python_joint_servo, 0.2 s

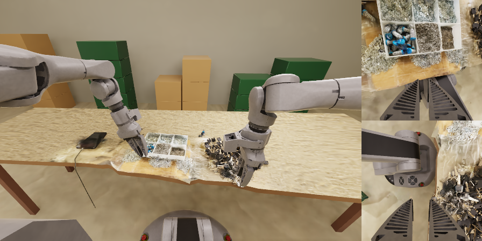R joints 8 -63 -102 -134 24 -74 59, 148 -211 100, 0 0 -100, 100 -8 0, 40. L joints -12 37 111 -55 -106 79 -18, 282 207 104, -9 -33 -94, -24 -91 34, 19. Base. Camera -236 24 590, 86 1 -51, 1 -100 0
right.servo_j([0.146, -1.091, -1.787, -2.331, 0.411, -1.288, 1.036])
right.gripper.move(0.040)
left.servo_j([-0.213, 0.650, 1.937, -0.955, -1.852, 1.386, -0.316])
left.gripper.move(0.019)
base.move(0.000, 0.000, 0.000)

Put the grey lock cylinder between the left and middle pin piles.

base.move(0.010, -0.001, 0.000)
